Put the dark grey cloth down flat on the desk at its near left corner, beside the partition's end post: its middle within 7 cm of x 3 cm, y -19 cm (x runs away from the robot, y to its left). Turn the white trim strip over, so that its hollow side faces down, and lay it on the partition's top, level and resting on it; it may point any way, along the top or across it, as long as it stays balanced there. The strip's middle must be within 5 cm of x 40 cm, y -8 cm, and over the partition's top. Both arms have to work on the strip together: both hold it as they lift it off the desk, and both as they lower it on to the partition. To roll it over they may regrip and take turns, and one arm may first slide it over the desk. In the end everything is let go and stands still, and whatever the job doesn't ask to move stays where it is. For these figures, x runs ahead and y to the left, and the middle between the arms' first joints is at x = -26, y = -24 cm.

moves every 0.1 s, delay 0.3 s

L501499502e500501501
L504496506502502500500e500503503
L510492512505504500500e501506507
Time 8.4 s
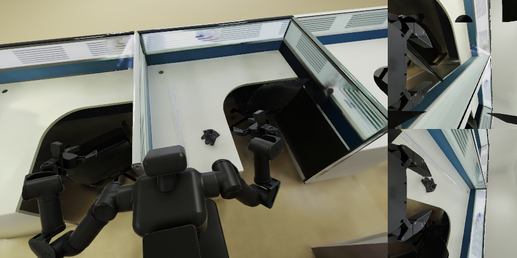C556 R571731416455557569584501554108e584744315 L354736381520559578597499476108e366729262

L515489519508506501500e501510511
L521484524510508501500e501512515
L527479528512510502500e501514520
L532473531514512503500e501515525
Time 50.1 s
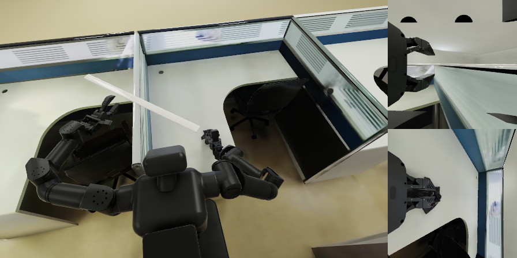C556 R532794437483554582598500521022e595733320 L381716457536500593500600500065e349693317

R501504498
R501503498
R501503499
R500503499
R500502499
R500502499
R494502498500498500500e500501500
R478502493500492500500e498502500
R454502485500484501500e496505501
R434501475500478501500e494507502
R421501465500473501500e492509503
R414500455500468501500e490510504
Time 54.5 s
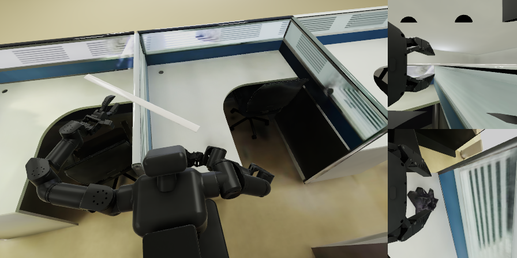C556 R462781374421560510512500599108e588739326 L381716457536500593500600500065e349693317

hold
hold
hold
hold
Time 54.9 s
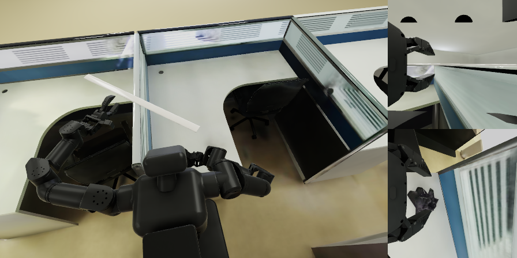C556 R462781374421560510513500599108e588739326 L381716457536500593500600500065e349693317

hold
hold
hold
hold
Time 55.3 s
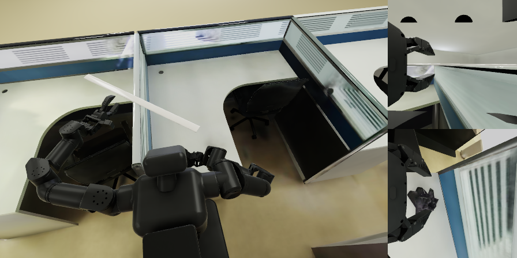C556 R462781374421560510513500599108e588739326 L381716457536500593500600500065e349693317

hold
hold
hold
hold
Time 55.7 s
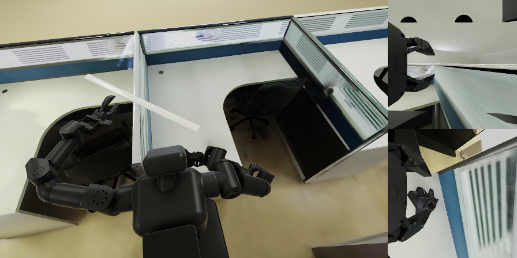C556 R462781374421560510513500599108e588739326 L381716457536500593500600500065e349693317

done
